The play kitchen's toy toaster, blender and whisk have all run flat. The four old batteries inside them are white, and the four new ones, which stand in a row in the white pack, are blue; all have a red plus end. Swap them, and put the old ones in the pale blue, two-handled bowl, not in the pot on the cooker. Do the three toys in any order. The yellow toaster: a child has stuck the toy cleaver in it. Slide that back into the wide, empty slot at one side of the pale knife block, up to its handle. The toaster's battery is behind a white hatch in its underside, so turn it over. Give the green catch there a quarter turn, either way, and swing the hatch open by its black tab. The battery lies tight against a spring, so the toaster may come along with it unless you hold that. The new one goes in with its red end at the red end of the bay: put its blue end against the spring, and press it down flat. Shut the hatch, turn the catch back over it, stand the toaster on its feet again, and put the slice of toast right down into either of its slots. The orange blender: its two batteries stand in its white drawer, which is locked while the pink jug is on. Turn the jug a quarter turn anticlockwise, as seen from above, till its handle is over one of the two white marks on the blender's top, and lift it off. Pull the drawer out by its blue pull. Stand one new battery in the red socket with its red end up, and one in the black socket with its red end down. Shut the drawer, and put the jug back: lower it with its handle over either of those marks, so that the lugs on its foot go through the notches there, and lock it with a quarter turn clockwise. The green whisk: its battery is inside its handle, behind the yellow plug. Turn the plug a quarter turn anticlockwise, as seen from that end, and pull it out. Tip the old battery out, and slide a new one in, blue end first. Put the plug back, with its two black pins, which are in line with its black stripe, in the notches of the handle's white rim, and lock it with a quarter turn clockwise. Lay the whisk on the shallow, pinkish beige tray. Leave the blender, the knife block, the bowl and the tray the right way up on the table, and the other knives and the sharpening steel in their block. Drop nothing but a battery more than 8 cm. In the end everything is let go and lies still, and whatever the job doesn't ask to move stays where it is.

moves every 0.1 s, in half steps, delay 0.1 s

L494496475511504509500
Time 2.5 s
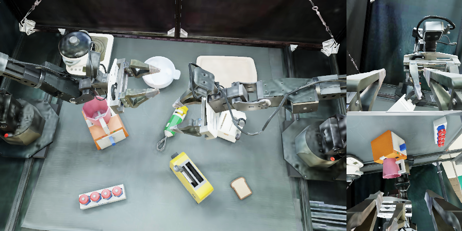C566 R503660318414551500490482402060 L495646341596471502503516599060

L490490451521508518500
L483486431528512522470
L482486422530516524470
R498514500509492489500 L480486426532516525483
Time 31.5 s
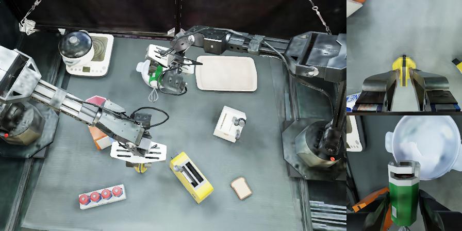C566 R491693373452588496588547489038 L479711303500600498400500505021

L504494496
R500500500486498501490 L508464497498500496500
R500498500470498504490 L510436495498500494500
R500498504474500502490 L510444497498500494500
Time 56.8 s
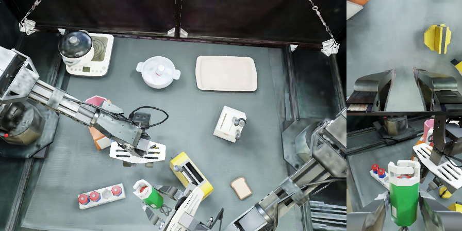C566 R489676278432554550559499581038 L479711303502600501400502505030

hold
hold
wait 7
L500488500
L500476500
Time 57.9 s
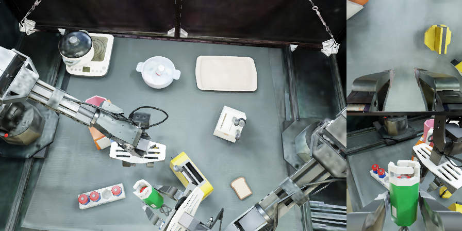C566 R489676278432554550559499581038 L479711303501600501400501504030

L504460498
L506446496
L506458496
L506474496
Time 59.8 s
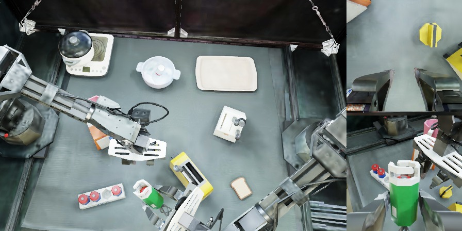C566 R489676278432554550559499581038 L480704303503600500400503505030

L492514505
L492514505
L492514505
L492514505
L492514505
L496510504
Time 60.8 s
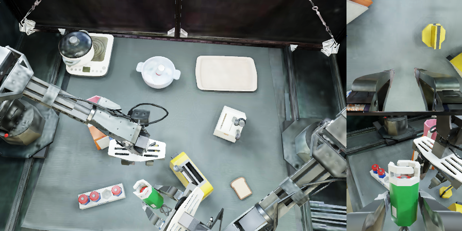C566 R489676278432554550559499581038 L479706303502600501400501505030

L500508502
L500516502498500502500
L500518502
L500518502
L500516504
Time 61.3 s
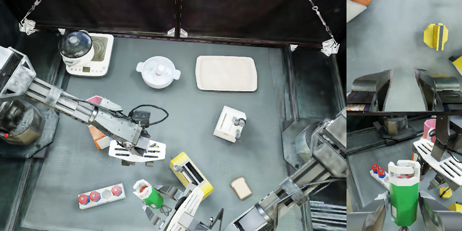C566 R489676278432554550559499581038 L479708303501600500400501505030

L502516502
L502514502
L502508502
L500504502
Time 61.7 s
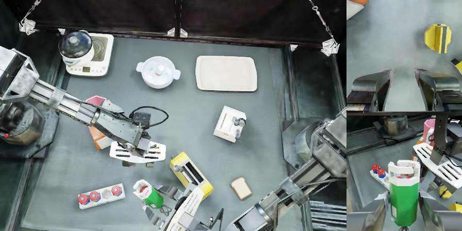C566 R489676278432554550559499581038 L479711303501600500400501505030

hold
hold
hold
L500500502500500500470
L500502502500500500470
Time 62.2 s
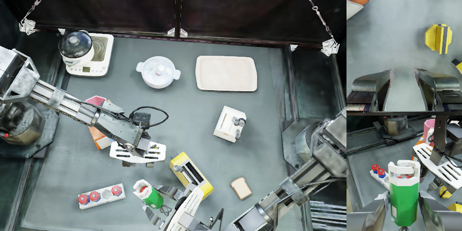C566 R489676278432554550559499581038 L479711303501600500400501505017

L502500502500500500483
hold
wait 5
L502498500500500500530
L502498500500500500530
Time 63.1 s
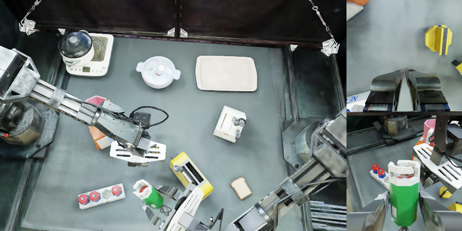C566 R489676278432554550559499581038 L479711303501600500400501505004

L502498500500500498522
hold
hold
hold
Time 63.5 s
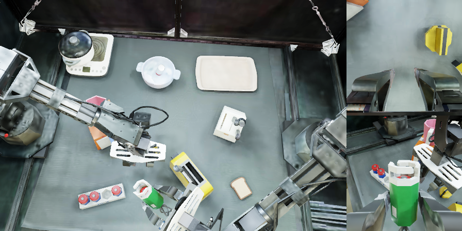C566 R489676278432554550559499581038 L479711304501600500400501505030

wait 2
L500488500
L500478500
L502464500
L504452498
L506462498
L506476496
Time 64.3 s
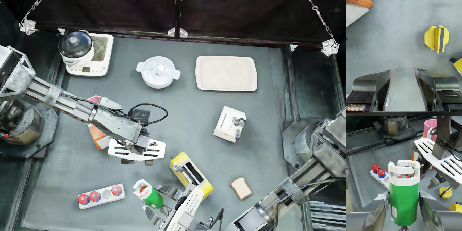C566 R489676278432554550559499581038 L478706304500600500400500505030

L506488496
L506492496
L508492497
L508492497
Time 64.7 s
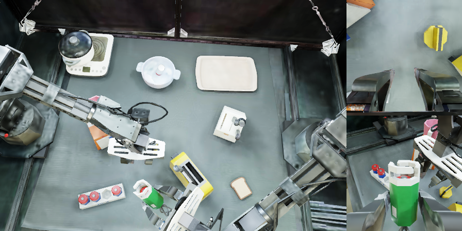C566 R489676278432554550559499581038 L478705304501600500400501505030

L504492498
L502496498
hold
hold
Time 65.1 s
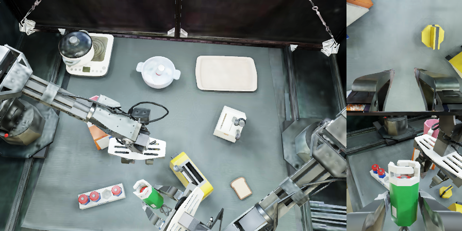C566 R489676278432554550559499581038 L479704304501600500400501505030

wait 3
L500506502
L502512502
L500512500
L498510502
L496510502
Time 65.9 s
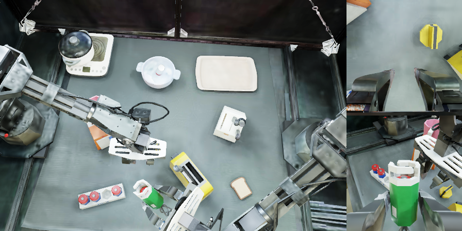C566 R489676278432554550559499581038 L480704303502600500400502505030

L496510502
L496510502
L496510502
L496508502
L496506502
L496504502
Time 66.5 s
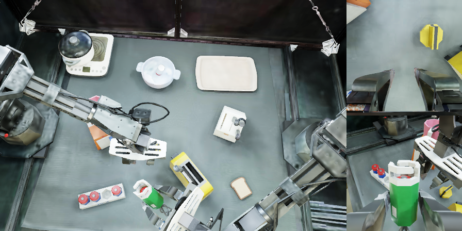C566 R489676278432554550559499581038 L480705303502600500400502505030

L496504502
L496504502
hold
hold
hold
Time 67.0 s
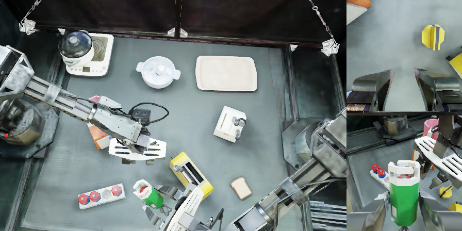C566 R489676278432554550559499581038 L479706304501600500400501505030

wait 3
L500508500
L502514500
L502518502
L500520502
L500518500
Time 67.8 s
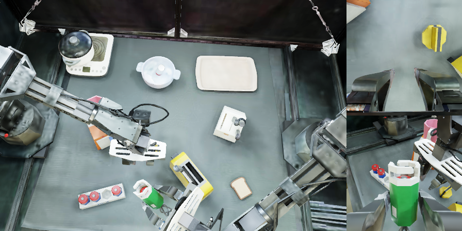C566 R489676278432554550559499581038 L479708304501600500400501505030

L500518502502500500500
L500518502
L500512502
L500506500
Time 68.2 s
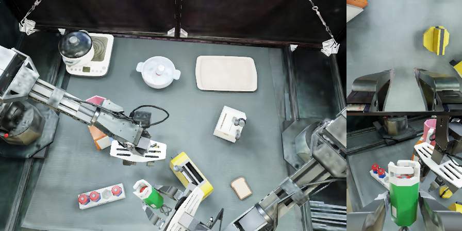C566 R489676278432554550559499581038 L479710304501600501400501505030

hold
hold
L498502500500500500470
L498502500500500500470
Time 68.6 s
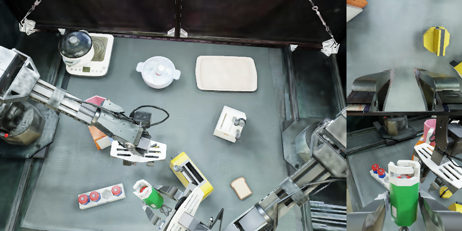C566 R489676278432554550559499581038 L479711304501600501400501505024

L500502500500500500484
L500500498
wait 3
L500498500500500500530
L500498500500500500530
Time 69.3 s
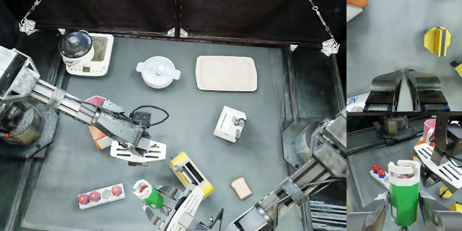C566 R489676278432554550559499581038 L479711304501600501400501505004

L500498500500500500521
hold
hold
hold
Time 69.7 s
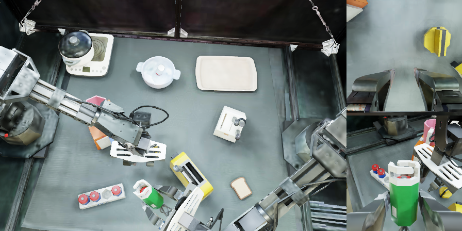C566 R489676278432554550559499581038 L479711304501600501400501505029

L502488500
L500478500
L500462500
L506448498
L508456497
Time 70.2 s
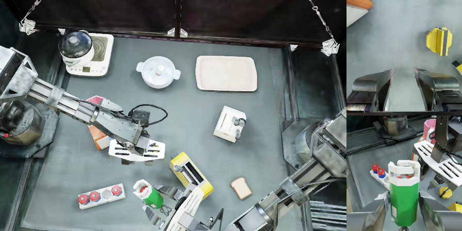C566 R489676278432554550559499581038 L478709304500600501400500505029

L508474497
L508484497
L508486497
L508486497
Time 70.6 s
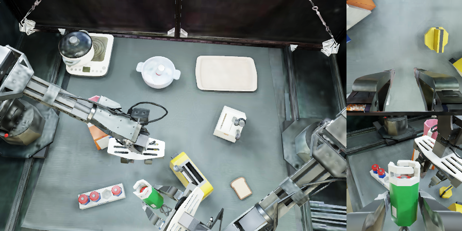C566 R489676278432554550559499581038 L478706304500600501400500505029

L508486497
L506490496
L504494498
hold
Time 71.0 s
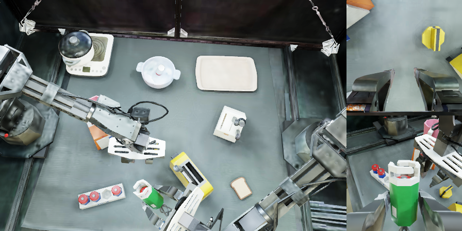C566 R489676278432554550559499581038 L479705304501600501400501505029

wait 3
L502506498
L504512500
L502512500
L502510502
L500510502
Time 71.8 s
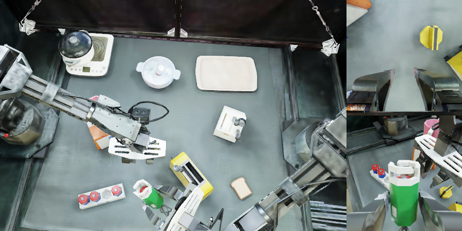C566 R489676278432554550559499581038 L479704304502600501400502505029

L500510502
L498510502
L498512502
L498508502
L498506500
